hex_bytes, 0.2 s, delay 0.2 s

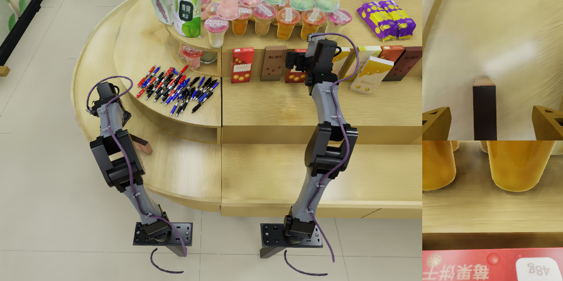R 340 663 763, 0 36 93, 100 1 -1, 93. L -399 829 558, -34 90 27, 45 -10 89, 61. Camera 944, -2 86 51, 100 2 0

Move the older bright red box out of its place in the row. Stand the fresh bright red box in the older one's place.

94A7F775A8017F4808000800800800800800800599
